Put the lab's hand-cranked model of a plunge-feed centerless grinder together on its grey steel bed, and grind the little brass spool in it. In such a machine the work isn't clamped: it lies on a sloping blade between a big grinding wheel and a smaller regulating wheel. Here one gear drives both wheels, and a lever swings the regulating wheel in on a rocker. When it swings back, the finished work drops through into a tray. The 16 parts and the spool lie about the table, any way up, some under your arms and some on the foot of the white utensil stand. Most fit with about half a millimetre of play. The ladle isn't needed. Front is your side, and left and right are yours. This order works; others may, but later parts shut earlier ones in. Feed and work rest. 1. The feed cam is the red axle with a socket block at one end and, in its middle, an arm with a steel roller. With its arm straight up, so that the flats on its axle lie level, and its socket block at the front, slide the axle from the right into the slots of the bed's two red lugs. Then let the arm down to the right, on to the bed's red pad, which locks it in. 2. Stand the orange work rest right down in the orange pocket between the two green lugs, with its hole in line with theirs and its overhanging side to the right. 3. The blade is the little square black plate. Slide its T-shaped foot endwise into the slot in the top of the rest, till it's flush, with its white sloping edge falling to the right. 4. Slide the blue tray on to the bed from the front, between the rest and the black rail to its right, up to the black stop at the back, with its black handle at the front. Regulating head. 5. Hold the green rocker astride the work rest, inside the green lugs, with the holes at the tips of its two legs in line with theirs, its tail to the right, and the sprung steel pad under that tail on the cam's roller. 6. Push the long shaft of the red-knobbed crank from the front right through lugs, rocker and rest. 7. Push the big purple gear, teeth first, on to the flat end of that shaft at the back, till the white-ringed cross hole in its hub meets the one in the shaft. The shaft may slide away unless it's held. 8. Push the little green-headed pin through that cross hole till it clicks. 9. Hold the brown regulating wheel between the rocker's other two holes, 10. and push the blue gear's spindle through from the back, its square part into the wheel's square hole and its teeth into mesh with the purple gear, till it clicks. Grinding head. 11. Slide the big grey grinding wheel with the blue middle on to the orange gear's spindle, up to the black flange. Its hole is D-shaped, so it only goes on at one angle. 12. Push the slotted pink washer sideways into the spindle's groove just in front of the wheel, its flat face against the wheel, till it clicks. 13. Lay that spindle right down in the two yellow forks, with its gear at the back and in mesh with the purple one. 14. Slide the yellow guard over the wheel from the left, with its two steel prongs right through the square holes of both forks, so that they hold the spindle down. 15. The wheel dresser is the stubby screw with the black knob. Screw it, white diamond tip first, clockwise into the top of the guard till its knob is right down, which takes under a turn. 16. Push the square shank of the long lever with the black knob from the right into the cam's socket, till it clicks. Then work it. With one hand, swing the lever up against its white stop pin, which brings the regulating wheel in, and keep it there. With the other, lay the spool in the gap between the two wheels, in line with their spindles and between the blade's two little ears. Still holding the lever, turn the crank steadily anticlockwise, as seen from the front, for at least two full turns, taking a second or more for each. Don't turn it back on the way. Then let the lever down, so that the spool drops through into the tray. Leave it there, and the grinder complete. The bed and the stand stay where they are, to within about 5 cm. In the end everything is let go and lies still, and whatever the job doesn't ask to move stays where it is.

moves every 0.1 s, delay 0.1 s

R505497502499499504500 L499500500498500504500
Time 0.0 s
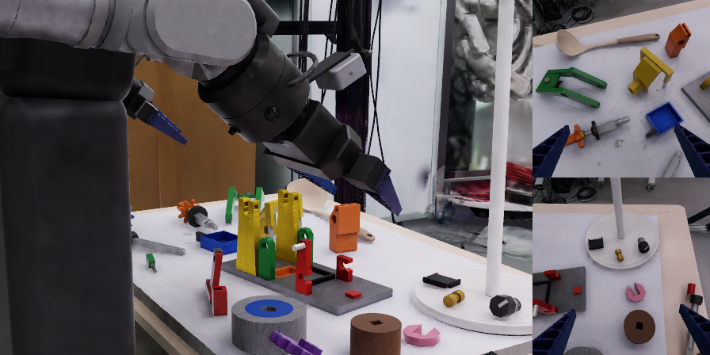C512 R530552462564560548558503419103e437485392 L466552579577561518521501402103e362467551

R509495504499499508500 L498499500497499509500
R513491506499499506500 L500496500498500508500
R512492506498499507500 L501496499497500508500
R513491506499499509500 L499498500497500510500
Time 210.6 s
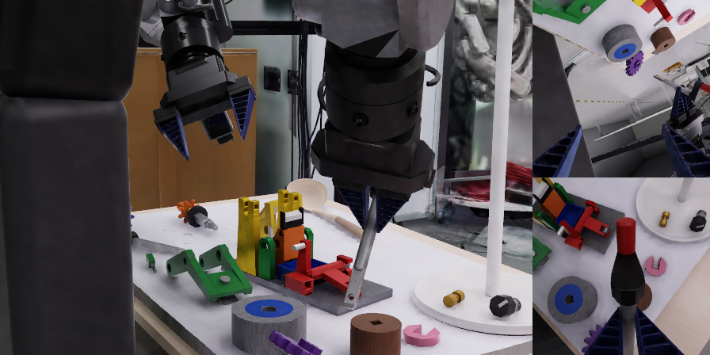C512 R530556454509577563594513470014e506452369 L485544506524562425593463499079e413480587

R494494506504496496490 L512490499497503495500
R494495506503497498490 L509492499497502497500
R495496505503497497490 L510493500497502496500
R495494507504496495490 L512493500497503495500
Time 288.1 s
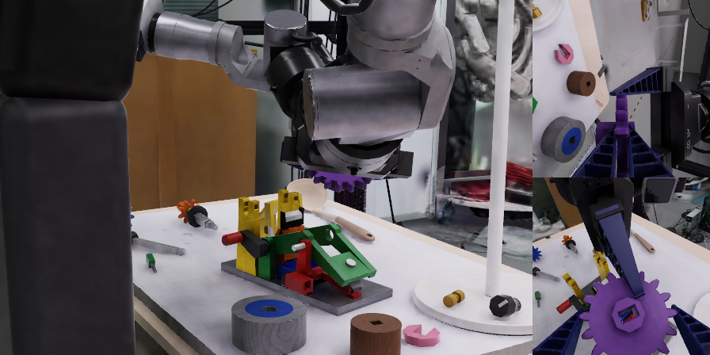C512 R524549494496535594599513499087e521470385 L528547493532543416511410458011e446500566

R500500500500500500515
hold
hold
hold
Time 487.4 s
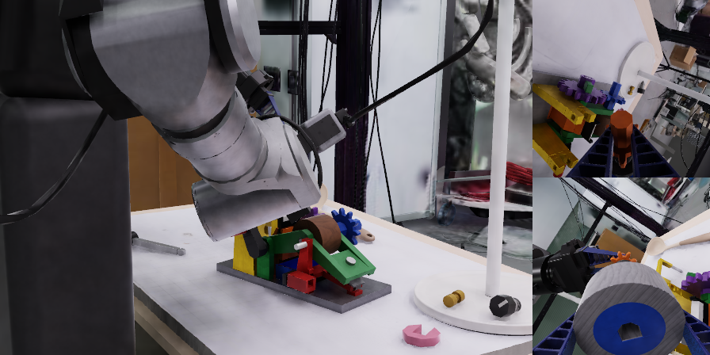C512 R504548515511501599555583494090e483504395 L509550545570562466564424492018e396493571

L499500494
L499501495
L499501495
L499500496
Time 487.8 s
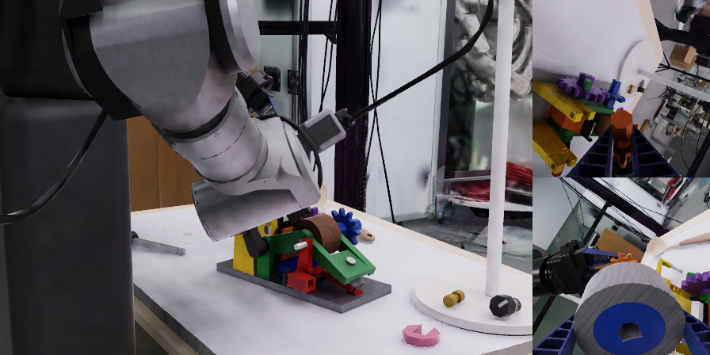C512 R504548515511501599555583494090e483504395 L509550544570562466564424492018e396493571

L499500496
L500500496
L500500496
L499500495
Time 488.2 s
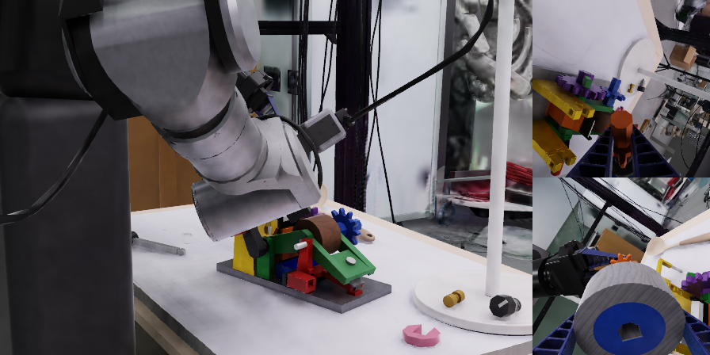C512 R504548515511501599555583494090e483504395 L509550543570562466564423492018e396494570

L499501495
L499501496
L499500498
hold
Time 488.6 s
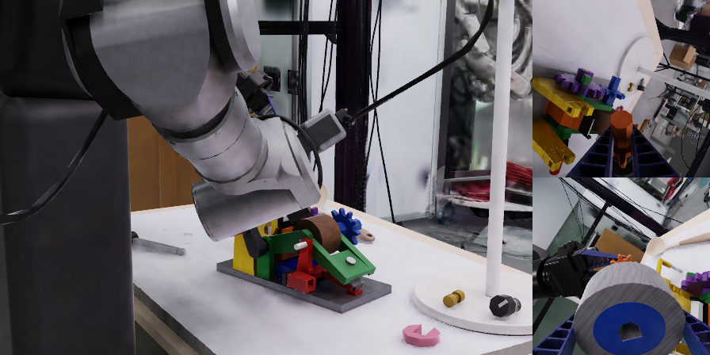C512 R504548515511501599555583494090e483504395 L509550542570562466564423492018e395494569

hold
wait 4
L501500499
hold
L501499498500500501490
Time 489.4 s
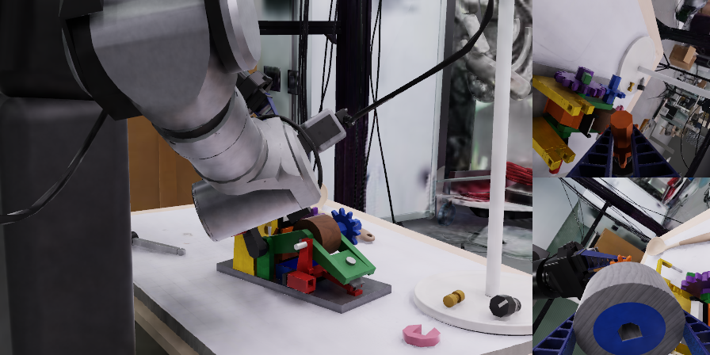C512 R504548515511501599555583493090e483504395 L509550541570562466564424492018e395494569

L501499496
L501498495
L500499495
L500499496
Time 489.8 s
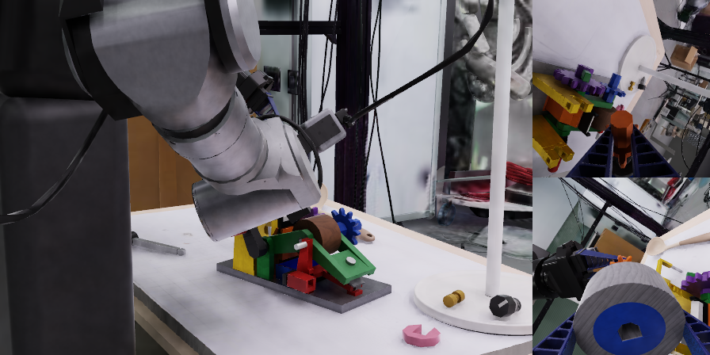C512 R504548515511501599555583494090e483504395 L509550540570563466565424492018e396495569

L500500496
L500500497
L500499497
L500499496
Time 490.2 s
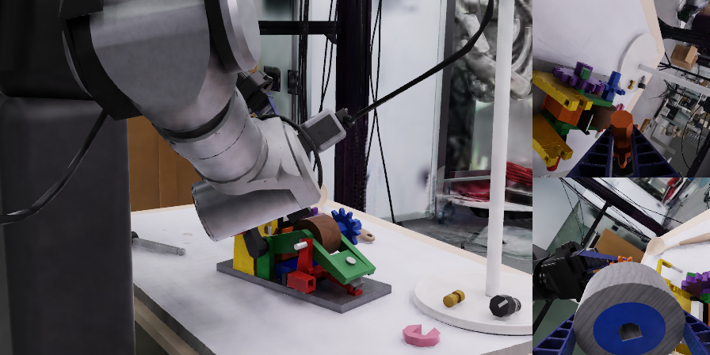C512 R504548515511501599555583494090e483504395 L509550539570563466565424492018e395495568

L500500494
L500500495
L499499494
L499499494
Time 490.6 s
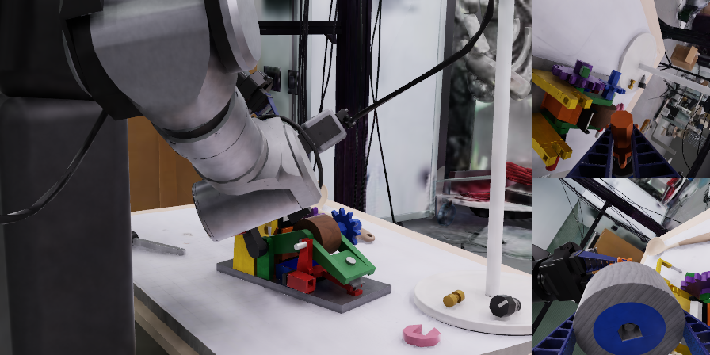C512 R504548515511501599555583493090e483504395 L509550538570563466565424492018e395496567

L500500496
L500500498
hold
hold
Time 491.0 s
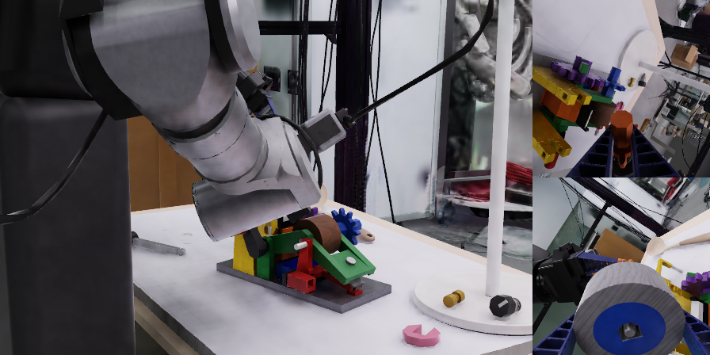C512 R504548515511501599555583494090e483504395 L508550536570563466565424492018e395496567

L500499499
L500499498
L500500497
L500500496500499499490
L499500495
L499500493
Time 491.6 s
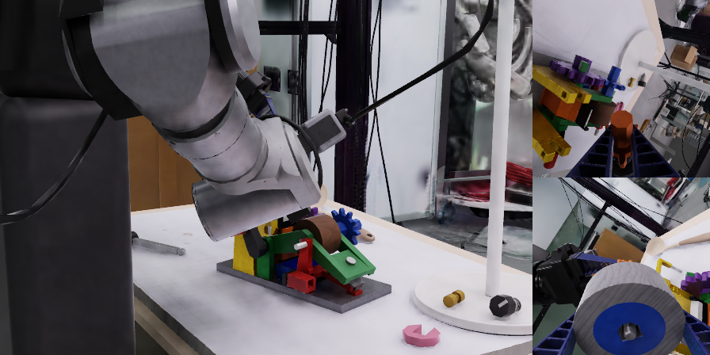C512 R504548515511501599555583493090e483504395 L508550535570563467564424492018e394497566

L500500493
L500500494
L499499494
L499499495
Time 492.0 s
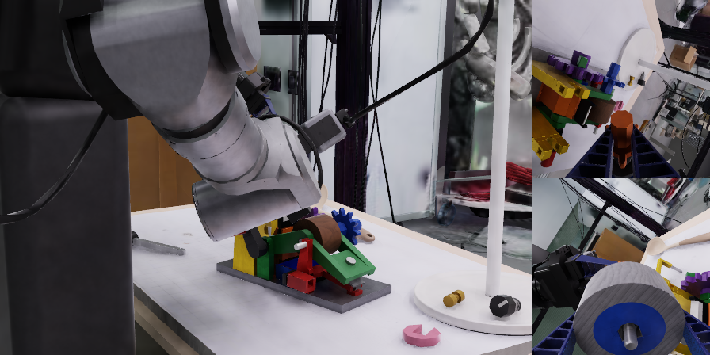C512 R504548515511501599555583493090e483504395 L508550534571563467564424492018e394497564

L499500494
L499500493
L499500491
L499499490
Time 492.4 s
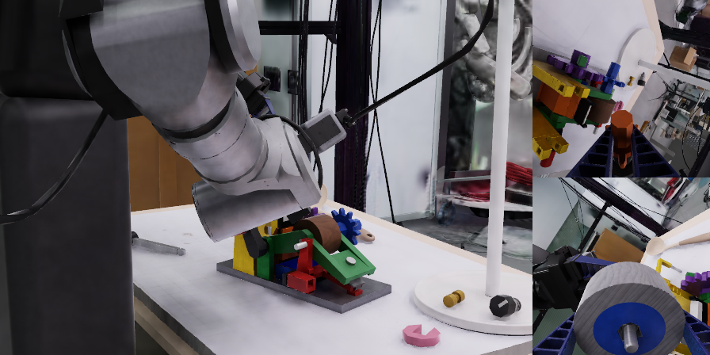C512 R504548515511501599555583493090e483504395 L508550533571563468564424492018e394498563

L499499491
L498499492
L498499491
L499499491
